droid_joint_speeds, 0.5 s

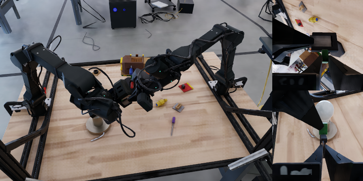R joints 23 109 88 -23 20 28, -144 38 190, 7 76 -64, 98 -19 -11, 2. L joints -40 110 96 -70 -53 43, -143 86 202, 56 -56 -61, 7 76 -64, 9. Camera -659 95 726, 72 -11 -69, -15 -99 0

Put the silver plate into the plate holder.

[-0.01, 0.03, 0.01, 0.02, -0.01, -0.01, 1.00, 0.00, 0.00, 0.00, 0.00, 0.00, -0.02, 1.00]
